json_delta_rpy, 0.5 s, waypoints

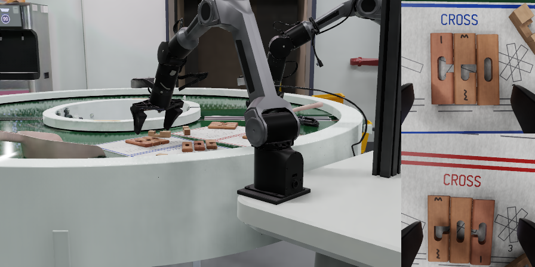R 334 -74 58, 25 3 -97, 14 -99 1, 99. L 481 221 54, 40 0 -92, -1 -100 -1, 99. Camera -602 1057 288, 72 -67 -18, -69 -73 -1

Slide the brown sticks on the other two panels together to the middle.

{"right": {"position": {"x": 62.9, "y": -16.6, "z": 12.2}, "rotation": {"roll": -2.0, "pitch": -2.6, "yaw": 7.5}, "grip": 1.00}, "left": {"position": {"x": -47.0, "y": -6.6, "z": 15.6}, "rotation": {"roll": 1.1, "pitch": 4.6, "yaw": -12.7}, "grip": 1.00}}
